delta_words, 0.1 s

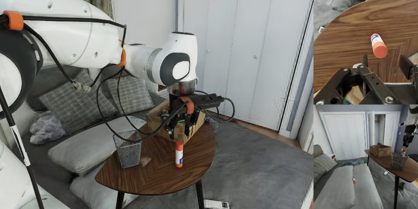R 69 423 601, 0 100 0, -94 0 -34, 55. Camera 564, -1 45 89, 100 3 0

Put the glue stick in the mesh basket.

R right 3 down 1 away 1 tipaway 0 close 1
